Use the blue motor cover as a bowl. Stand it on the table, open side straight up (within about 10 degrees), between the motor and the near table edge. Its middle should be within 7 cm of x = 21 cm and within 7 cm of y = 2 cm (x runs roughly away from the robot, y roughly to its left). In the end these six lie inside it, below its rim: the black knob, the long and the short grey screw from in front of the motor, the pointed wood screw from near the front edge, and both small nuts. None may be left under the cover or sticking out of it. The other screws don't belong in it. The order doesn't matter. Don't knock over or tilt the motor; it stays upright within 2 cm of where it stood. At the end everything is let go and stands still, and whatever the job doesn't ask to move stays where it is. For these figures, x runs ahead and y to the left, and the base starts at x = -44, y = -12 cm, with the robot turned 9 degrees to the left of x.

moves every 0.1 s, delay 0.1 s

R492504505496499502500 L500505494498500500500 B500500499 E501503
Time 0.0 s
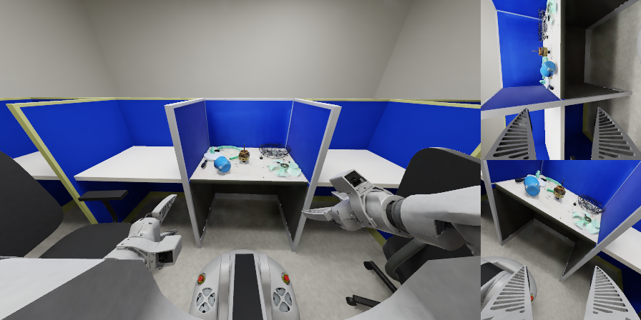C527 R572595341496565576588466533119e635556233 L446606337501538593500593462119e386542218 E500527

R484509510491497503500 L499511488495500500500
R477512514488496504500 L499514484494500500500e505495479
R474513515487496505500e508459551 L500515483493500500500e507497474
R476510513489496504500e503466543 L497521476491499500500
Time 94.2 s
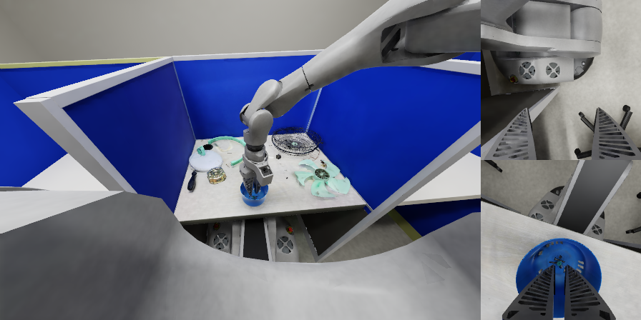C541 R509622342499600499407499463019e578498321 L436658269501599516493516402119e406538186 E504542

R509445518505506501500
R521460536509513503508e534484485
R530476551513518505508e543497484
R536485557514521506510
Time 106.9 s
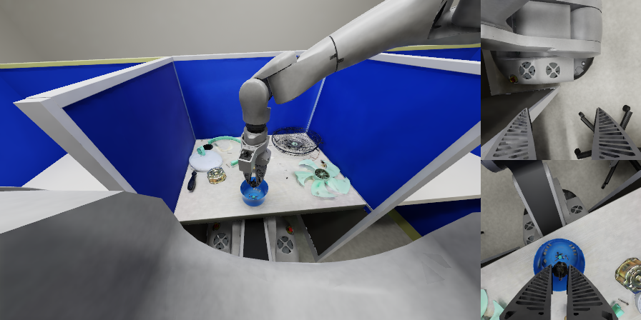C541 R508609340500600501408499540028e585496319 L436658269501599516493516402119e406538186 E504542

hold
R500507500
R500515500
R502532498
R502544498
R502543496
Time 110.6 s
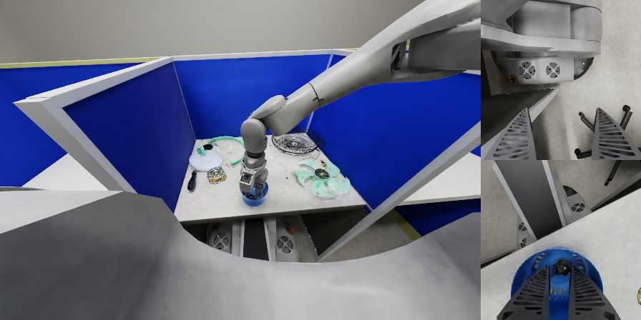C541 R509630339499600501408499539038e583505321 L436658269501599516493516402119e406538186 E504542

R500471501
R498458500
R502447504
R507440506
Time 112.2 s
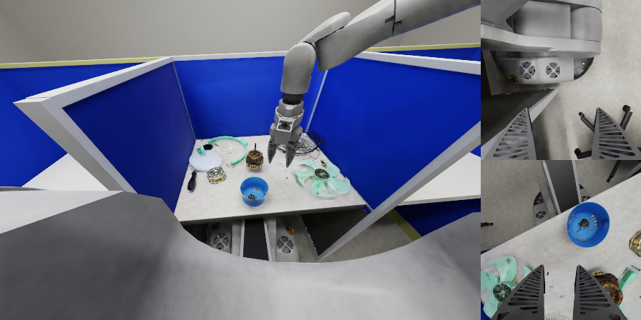C541 R535595354500600502408499539059e600485307 L436658269501599516493516402119e406538186 E504542

R498499499
R498499499
R498499499
R498499499
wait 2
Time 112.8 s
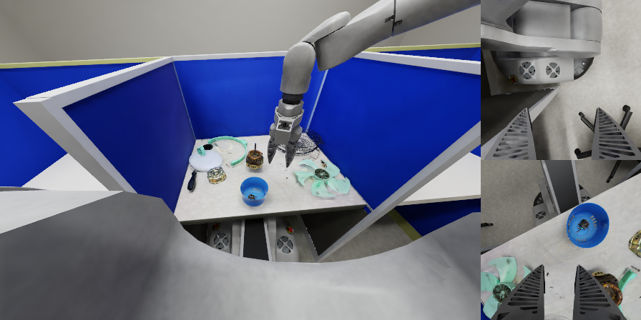C541 R535595354500600501408499539059e600485307 L436658269501599516493516402119e406538186 E504542

hold
hold
hold
hold
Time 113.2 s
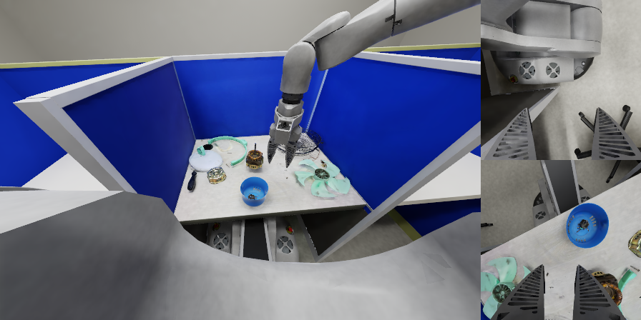C541 R534595353500600501408499539059e600485307 L436658269501599516493516402119e406538186 E504542

hold
hold
hold
hold
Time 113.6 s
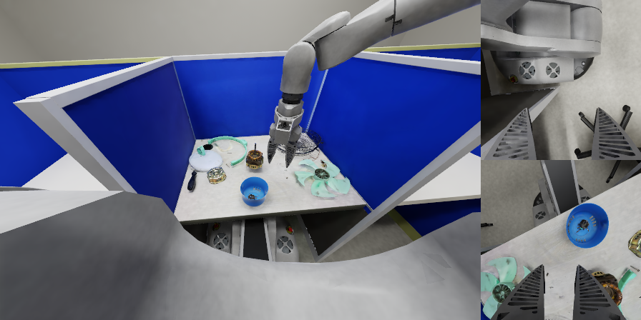C541 R534595353500600501408499539059e600485307 L436658269501599516493516402119e406538186 E504542

hold
hold
hold
hold
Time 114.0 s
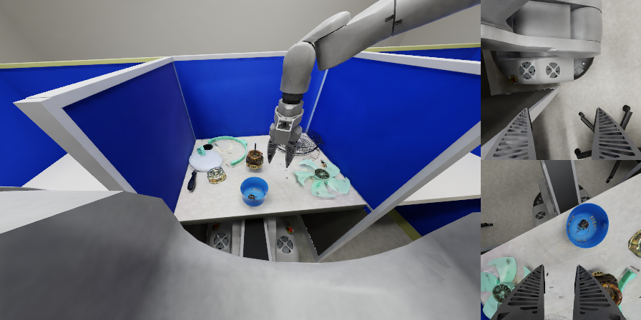C541 R534595353499600501408499539059e600485307 L436658269501599516493516402119e406538186 E504542

done
